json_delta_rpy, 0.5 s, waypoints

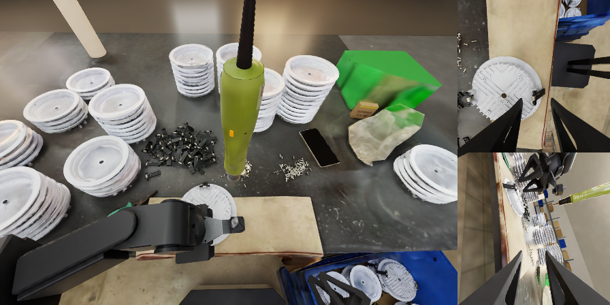R 290 -163 89, 78 62 -2, 20 -21 96, 38. L 381 78 86, 2 -26 -97, -100 -8 1, 46. Camera 329 35 539, 54 -2 -84, -2 -100 1

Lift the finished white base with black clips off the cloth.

{"right": {"position": {"x": -2.4, "y": 4.9, "z": 9.9}, "rotation": {"roll": 0.7, "pitch": -0.8, "yaw": 0.8}, "grip": 0.37}, "left": {"position": {"x": 0.1, "y": 0.1, "z": -0.3}, "grip": 0.45}}
